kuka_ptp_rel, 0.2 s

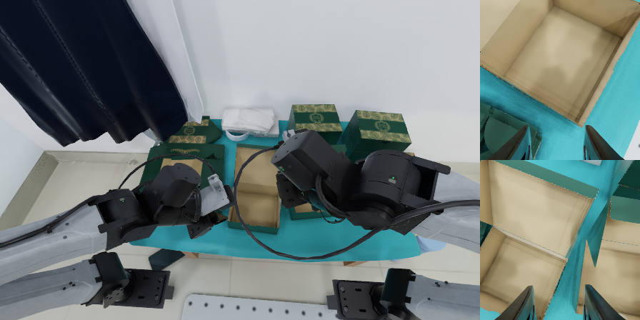R joints 60 72 63 -50 24 34, 214 -80 197, 58 20 -79, 32 -95 0, 35. L joints -48 61 31 -21 8 13, 170 80 94, 30 -56 -77, -90 -43 -4, 37. Camera -22 6 623, 55 5 -83, 5 -100 -3

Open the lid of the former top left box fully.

R: PTP_REL {A1 0.91, A2 -5.77, A3 -1.69, A4 -4.37, A5 0.57, A6 0.65}
R: GRIP(49.2)
L: PTP_REL {A1 5.24, A2 -3.82, A3 2.14, A4 -6.94, A5 3.87, A6 3.76}
L: GRIP(52.0)
